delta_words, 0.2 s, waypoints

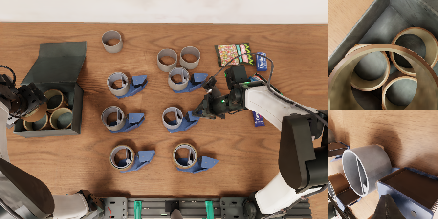R 117 713 238, -72 69 -2, 69 72 3, 0. L -427 634 233, -26 92 28, 72 0 69, 86. Camera 777, 1 94 33, 100 -1 0

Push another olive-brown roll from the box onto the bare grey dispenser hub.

R right 5 down 12 near 7 tipnear 2 tipright 2 open 1 L right 30 up 4 near 11 tipaway 2 cw 12 tipleft 1 close 18
